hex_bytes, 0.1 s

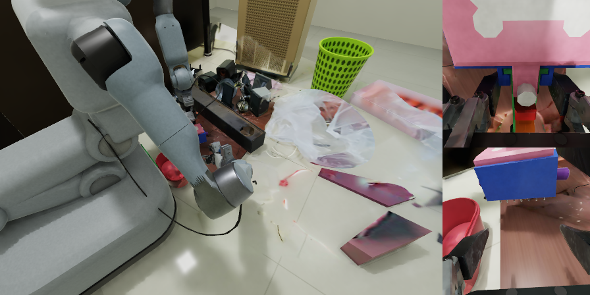R -85 797 703, -52 44 73, 84 12 53, 83. L -177 784 871, -1 100 3, -92 1 -39, 48. Camera 893, 0 74 68, 100 0 0

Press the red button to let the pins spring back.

8227E07F98457CD8DE22D8598317EE80B84A8DBF2E
